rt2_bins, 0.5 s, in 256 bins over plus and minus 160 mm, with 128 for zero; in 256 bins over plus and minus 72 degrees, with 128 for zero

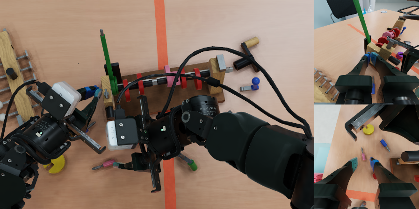R 222 83 41, -11 73 -67, 99 10 -5, 27. L 325 115 85, 69 -64 -34, -68 -74 0, 0. Camera 40 25 918, 30 -2 -95, -6 -100 0

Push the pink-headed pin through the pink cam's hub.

0 128 134 119 129 132 128 177 128 128 128 128 128 128 255
